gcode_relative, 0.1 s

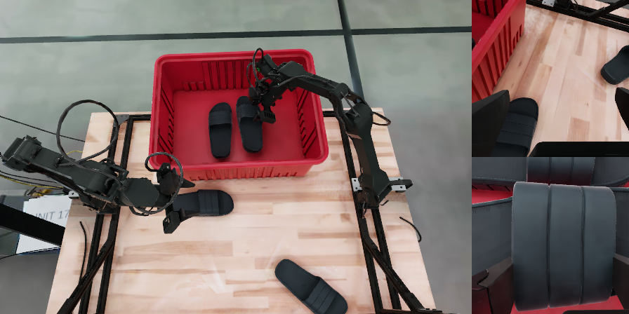R 330 -72 93, -8 49 -87, 100 7 -5, 60. L -63 117 278, 11 -81 -58, -96 -24 16, 80. Camera -299 1 1033, 43 0 -90, -2 -100 -1

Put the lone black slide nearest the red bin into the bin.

T1 G91 G1 X-0.2 Y-0.1 Z-2.1 A0.0 B0.0 C0.0 S19.8
T2 G91 G1 X0.0 Y0.0 Z0.0 A0.0 B0.0 C0.0 S79.8
